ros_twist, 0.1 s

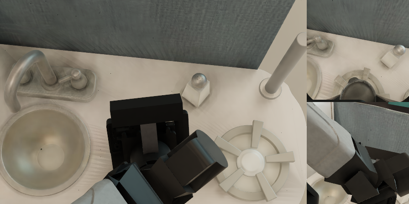R 190 -99 64, 72 14 -68, 19 -98 0, 61. Camera 13 -119 823, 32 2 -95, 7 -100 0

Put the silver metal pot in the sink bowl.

twist: {linear: {x: -0.024, y: 0.093, z: -0.014}, angular: {x: 0.02, y: -0.01, z: 0.63}}
gripper: {position: 0.053}
